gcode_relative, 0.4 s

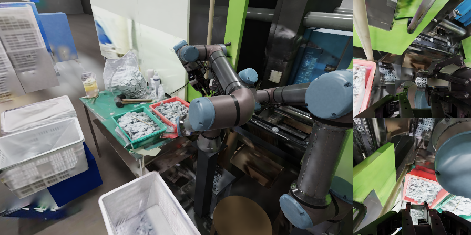R 67 378 289, 9 73 -68, -96 -12 -26, 29. L 44 405 309, 32 -39 -86, 3 -90 43, 38. Camera -730 -274 823, 52 65 -56, 78 -63 0

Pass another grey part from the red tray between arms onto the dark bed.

T1 G91 G1 X74.3 Y-24.3 Z-42.1 A-4.7 B6.5 C-20.2 S18.1
T2 G91 G1 X0.0 Y0.0 Z0.0 A0.0 B0.0 C0.0 S37.2
